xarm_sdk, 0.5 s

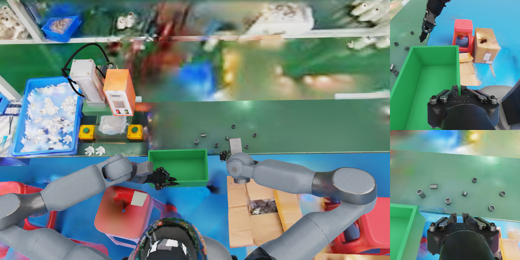R 496 -185 76, 52 6 -85, 11 -99 0, 14. L 347 34 96, 2 -66 -75, -100 -1 -1, 7. Camera 23 -49 1257, 44 1 -90, -1 -100 -1
right.set_servo_cartesian([495.6, -185.5, 76.0, -179.8, -31.6, 5.9])
right.set_gripper_position(119)
left.set_servo_cartesian([347.5, 33.8, 96.1, -179.1, -41.6, -89.7])
left.set_gripper_position(58)

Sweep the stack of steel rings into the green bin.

right.set_servo_cartesian([496.2, -173.2, 74.5, -179.9, -29.2, 5.8])
right.set_gripper_position(111)
left.set_servo_cartesian([342.4, 11.9, -22.1, -180.0, -41.9, -90.0])
left.set_gripper_position(0)
